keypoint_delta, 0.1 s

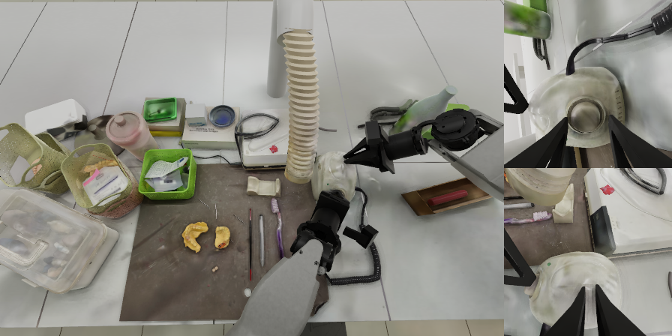R 248 523 260, -71 70 6, 8 -1 100, 11. L 215 573 165, 49 58 65, -17 80 -58, 43. Camera 633, 0 91 41, 100 0 0

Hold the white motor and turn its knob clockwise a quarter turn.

R497506499502502505501502496 L501501503501496503499503498
